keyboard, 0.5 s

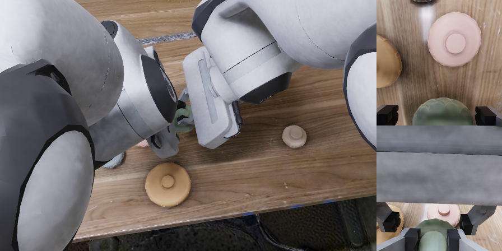R -13 702 414, -73 67 -12, -17 0 99, 26. L -35 714 403, 34 94 5, -17 1 99, 77. Camera 797, 0 88 48, 100 0 0

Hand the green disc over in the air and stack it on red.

R> r1 x5 L> r1
